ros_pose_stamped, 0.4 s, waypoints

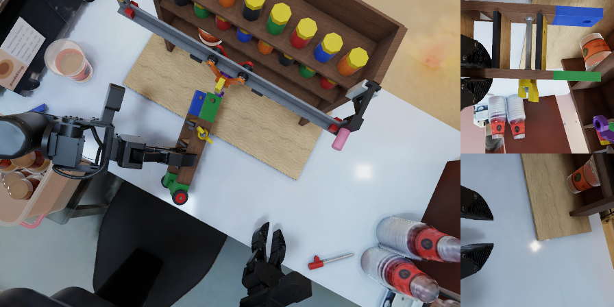R 267 -261 81, 73 7 -68, -9 -97 -20, 30. L 331 2 158, 35 -85 -39, -12 -45 88, 12. Camera 303 -47 840, 12 -4 -99, 47 -88 9
right_pose: {position: {x: 0.2671, y: -0.2609, z: 0.0807}, orientation: {x: -0.913, y: 0.084, z: -0.392, w: 0.074}}
right_gripper: {position: 0.0302}
left_pose: {position: {x: 0.3308, y: 0.0022, z: 0.1578}, orientation: {x: 0.832, y: 0.045, z: 0.185, w: 0.521}}
left_gripper: {position: 0.0122}

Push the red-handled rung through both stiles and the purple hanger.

right_pose: {position: {x: 0.2799, y: -0.3029, z: 0.0577}, orientation: {x: -0.943, y: 0.217, z: -0.253, w: -0.007}}
right_gripper: {position: 0.0312}
left_pose: {position: {x: 0.3006, y: 0.0594, z: 0.1617}, orientation: {x: 0.819, y: -0.127, z: 0.310, w: 0.466}}
left_gripper: {position: 0.0000}
